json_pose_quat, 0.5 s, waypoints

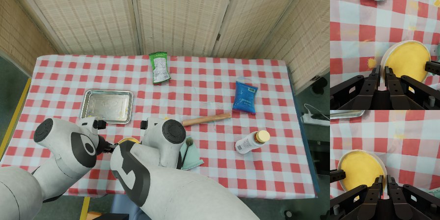R 365 67 92, 0 35 -94, 4 -94 -35, 7. L 361 185 88, 1 -34 -94, 3 -94 34, 8. Camera 231 -25 878, 37 1 -93, 4 -100 1
{"right": {"position": [0.365, 0.067, 0.092], "rotation": [0.176, -0.984, -0.019, -0.002], "gripper": 0.007}, "left": {"position": [0.361, 0.185, 0.088], "rotation": [0.173, 0.985, 0.017, 0.003], "gripper": 0.008}}

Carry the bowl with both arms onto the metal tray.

{"right": {"position": [0.363, 0.065, 0.106], "rotation": [0.174, -0.985, -0.018, 0.000], "gripper": 0.000}, "left": {"position": [0.359, 0.184, 0.102], "rotation": [0.174, 0.985, 0.017, 0.000], "gripper": 0.000}}
